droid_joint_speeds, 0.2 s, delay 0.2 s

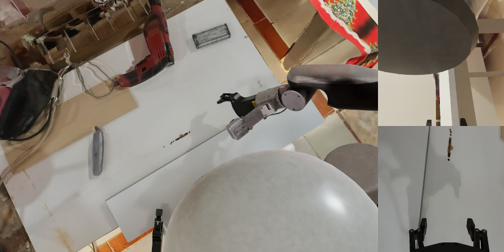R joints 42 87 -83 -127 9 11 23, 279 -183 37, 28 50 -82, 92 10 38, 68. L joints 58 20 8 -91 99 -8 61, 116 143 8, 83 -55 -1, -1 0 -100, 49. Camera 156 22 965, 15 -8 -98, -49 -87 0

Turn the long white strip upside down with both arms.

[-0.07, 0.27, -0.07, -0.12, -0.11, -0.28, -0.43, 0.00, 0.00, 0.00, 0.00, 0.00, 0.00, 0.00, 0.00, 0.30]
